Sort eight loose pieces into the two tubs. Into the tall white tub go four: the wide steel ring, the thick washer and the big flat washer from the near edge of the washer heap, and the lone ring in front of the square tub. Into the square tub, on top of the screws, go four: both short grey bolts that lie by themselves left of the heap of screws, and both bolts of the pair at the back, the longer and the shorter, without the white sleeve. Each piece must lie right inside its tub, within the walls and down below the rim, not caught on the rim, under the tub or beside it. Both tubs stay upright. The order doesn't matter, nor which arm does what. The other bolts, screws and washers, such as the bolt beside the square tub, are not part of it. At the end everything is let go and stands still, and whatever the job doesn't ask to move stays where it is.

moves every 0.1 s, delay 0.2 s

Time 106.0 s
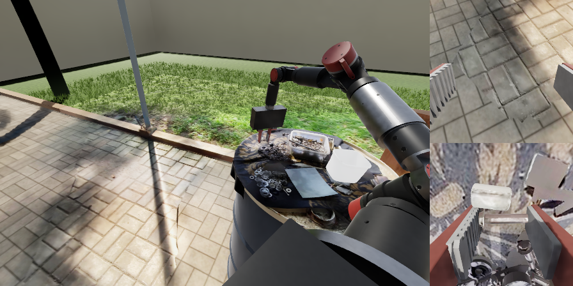C534 R560621435499600501598500521032e587531371 L342731274451567556577503563070e423642192 E460533

R506477498
R501495500
hold
hold
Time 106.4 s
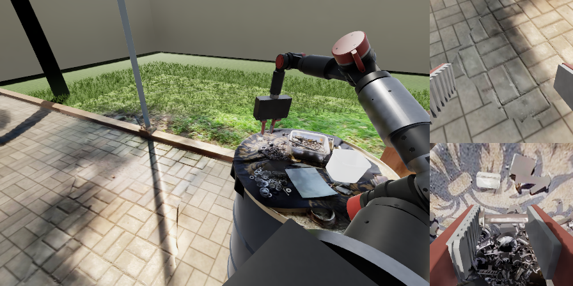C534 R561610434499600501598501520032e589527369 L342731274451567556577503563070e423642192 E460533

hold
R508497500500501499490e504498498
R529488498501505498490e519492492
R553480493502509498490e538486483
R568481485502512499490e551485475
R572487477501514500490e557491470
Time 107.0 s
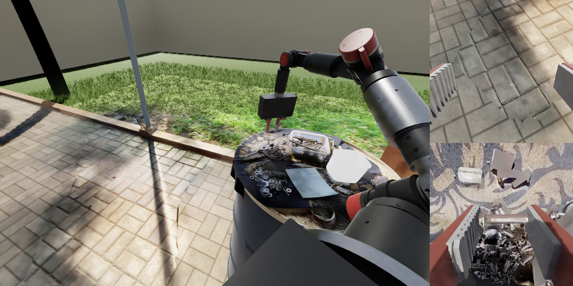C534 R570607433501600503599498516032e594525366 L342731274451567556577503563070e423642192 E460533

R567497471499513501490e556500469
R554506470498511502490e549507472
R537511474498508503490e538510478
R519509484499504502490e522508486
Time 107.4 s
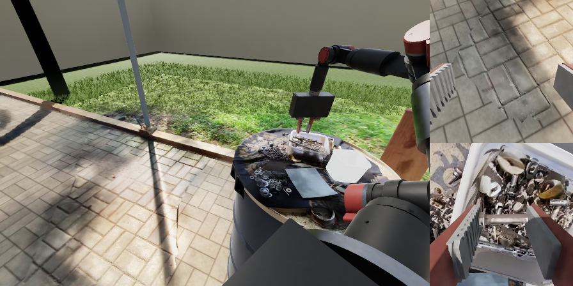C534 R599603422502600502600498497032e616522354 L342731274451567556577503563070e423642192 E460533

R506503494e508504495
hold
hold
hold
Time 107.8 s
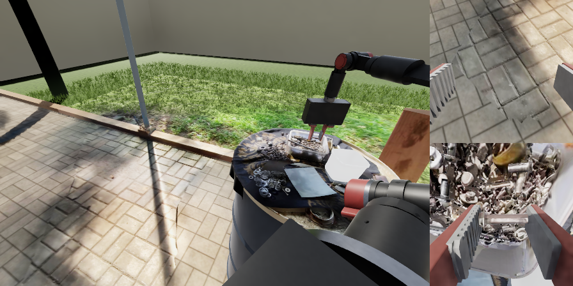C534 R607607416500600500600500491032e625525349 L342731274451567556577503563070e423642192 E460533

hold
R500506500
R500513500
R500514500
R501514500
R501514500
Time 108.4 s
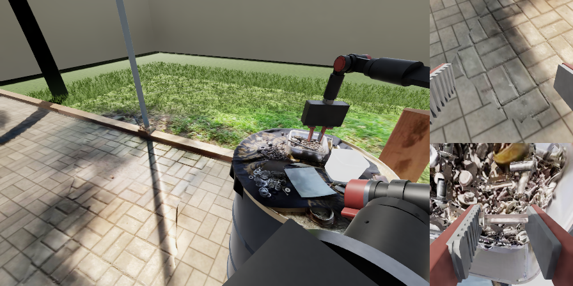C534 R607609416500600500600500491032e625526349 L342731274451567556577503563070e423642192 E460533

R500508500
R500502500500500501514
R500500500500500501512
R500500500500500500509
